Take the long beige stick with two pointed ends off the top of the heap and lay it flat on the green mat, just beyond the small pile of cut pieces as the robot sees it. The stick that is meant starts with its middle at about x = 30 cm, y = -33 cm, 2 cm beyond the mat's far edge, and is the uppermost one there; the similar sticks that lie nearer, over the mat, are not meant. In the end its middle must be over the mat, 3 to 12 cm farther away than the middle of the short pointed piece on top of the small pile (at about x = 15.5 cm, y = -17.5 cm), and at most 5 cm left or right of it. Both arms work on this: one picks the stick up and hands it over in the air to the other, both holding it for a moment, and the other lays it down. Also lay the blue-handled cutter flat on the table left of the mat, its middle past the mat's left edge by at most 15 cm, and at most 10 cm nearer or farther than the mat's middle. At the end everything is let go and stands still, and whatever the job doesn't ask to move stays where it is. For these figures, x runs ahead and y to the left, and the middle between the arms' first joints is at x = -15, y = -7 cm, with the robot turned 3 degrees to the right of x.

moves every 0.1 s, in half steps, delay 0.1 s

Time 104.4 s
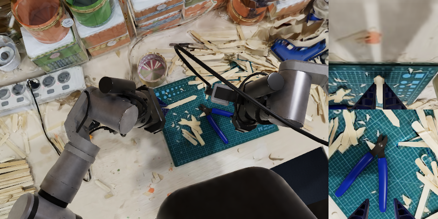C577 R549764308470595509527500596031e625677281 L507778313541590517461500592012e448707241

R487550502 L500496500500500500513
R482562503500498500500 L499492498
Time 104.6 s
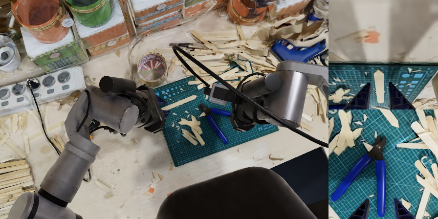C577 R548768309470595509527500596031e623680281 L507777313540590517461500592025e447707242

R485554502 L483468493
R489540501 L467448486
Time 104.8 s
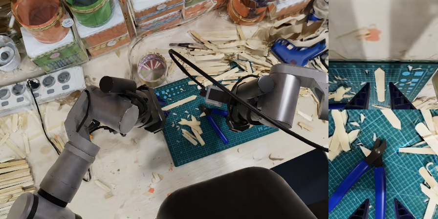C577 R546774309470595508526500596031e621684281 L506775312540590516462500592025e445706241

R494524500 L453446483
R496514499 L448456478
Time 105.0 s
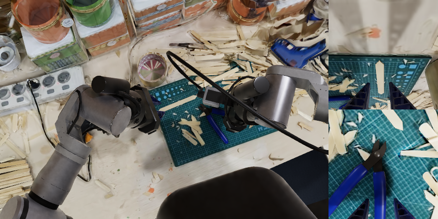C577 R545776309471595508526500596031e620685280 L501769310540590517462500592025e441705239

R496510499 L448462478
R496508499500500500469 L449462476
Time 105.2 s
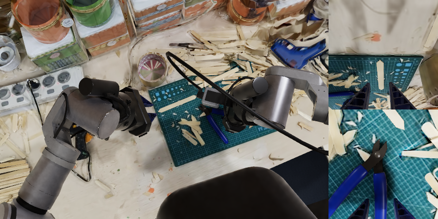C577 R545777309471595508526500596031e619686280 L496765308540590517462500592025e436704236

R496504499499500502469 L447462475
R498502499499500502482 L444464477
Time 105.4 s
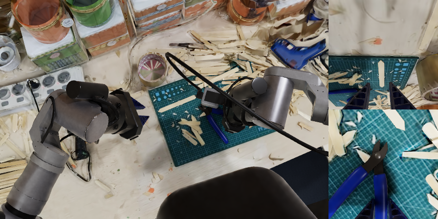C577 R545777309470595509526500596015e619686280 L490761306540590517461500592025e432702234

R499504498498500499485 L446462477
R501504498498500499485 L444460477
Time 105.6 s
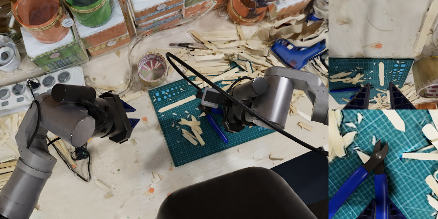C577 R545777309470595508526500596015e619686280 L485758303541590517461500592025e428700231

R501504498500500500485 L446462477
R501500498 L446464477
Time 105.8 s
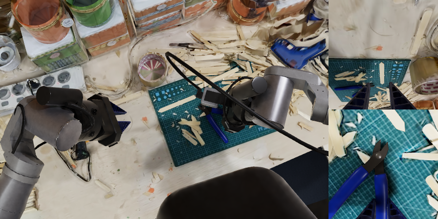C577 R545777309470595508526500597015e619686280 L479754301541590517461500592025e424698228

R499498498 L445462475
R501496498 L444464477
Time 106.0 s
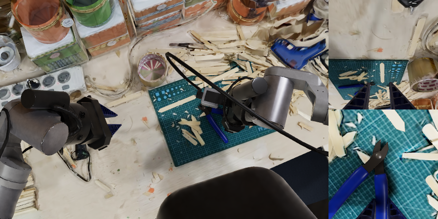C577 R545777309470595508526500596015e619686280 L474750298541590517461500592025e421696225

R500482500 L444464477
R500470500 L442462476
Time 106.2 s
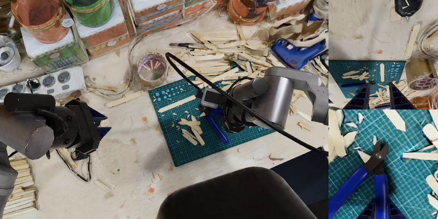C577 R545776309471595508526500596015e620685280 L468746296541590517462500592025e417693222

R495466503 L444462477
R496470501 L448466478
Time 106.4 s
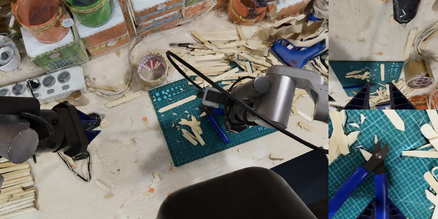C577 R545773309470595508526500596015e620684281 L462742294541590517462500592025e415690219

R498476501 L454470480e486484477
R497482503 L461476484e489488482
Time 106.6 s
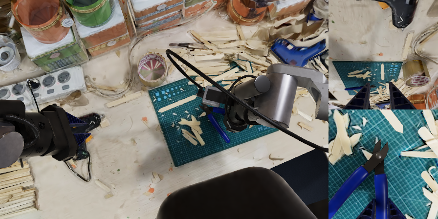C577 R545771309470595508526500596015e621683281 L458739292541590517462500592025e413688216

R497486503 L469480486
R498488501 L474484488
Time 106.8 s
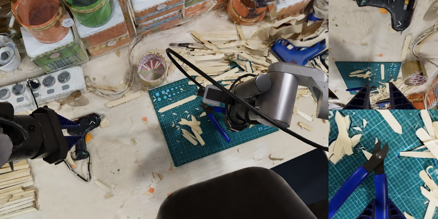C577 R545769309470595508526500596015e621682281 L455737290541590517462500592025e412687215

R498492501 L480488490
R498496501 L483490493
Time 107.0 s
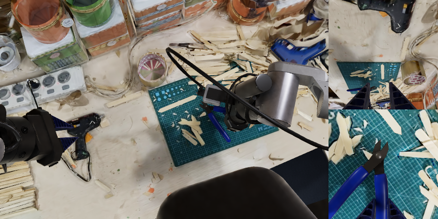C577 R545769309470595508526500596015e621682281 L453735289541590517462500592025e411686214

L485492493
L487494494
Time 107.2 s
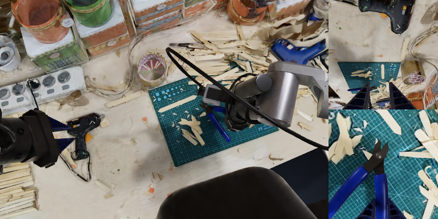C577 R545769309470595508526500596015e621682282 L451734289541590517462500592025e410685213

L487494494
L487494494
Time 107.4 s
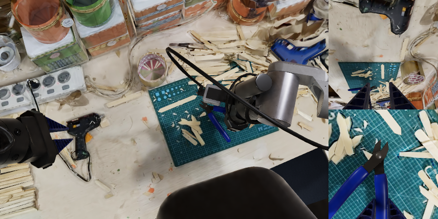C577 R545769309470595508526500596015e621682282 L450734288541590517462500592025e410684212

L489494495e491482495
L491496495e491484495
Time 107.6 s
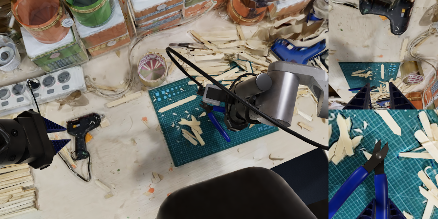C577 R545769309470595508526500597015e621682282 L449733288541590517461500592025e409683212

L494500498
hold
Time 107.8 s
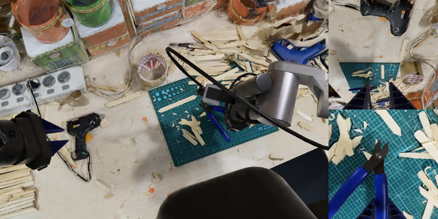C577 R545769309470595508526500597015e621682282 L449733288541590517461500592025e409682211

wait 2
R480494492
R457490483
